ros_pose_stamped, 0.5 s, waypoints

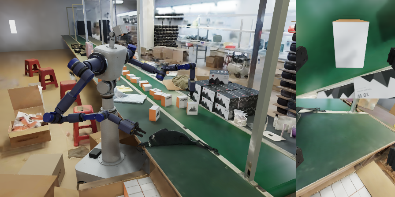R 454 -423 623, 93 2 -36, 12 -96 27, 82. L 622 377 646, 0 0 -100, -31 95 1, 82. Camera 933 -1609 1333, -33 88 -34, 94 35 0
right_pose: {position: {x: 0.4536, y: -0.4232, z: 0.6226}, orientation: {x: 0.814, y: 0.128, z: 0.561, w: 0.077}}
right_gripper: {position: 0.0820}
left_pose: {position: {x: 0.6220, y: 0.3766, z: 0.6456}, orientation: {x: 0.157, y: -0.988, z: -0.002, w: 0.001}}
left_gripper: {position: 0.0817}

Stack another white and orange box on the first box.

right_pose: {position: {x: 0.4525, y: -0.4222, z: 0.6198}, orientation: {x: 0.814, y: 0.128, z: 0.561, w: 0.077}}
left_pose: {position: {x: 0.6438, y: 0.3887, z: 0.5774}, orientation: {x: 0.160, y: -0.987, z: -0.004, w: 0.000}}
left_gripper: {position: 0.0819}
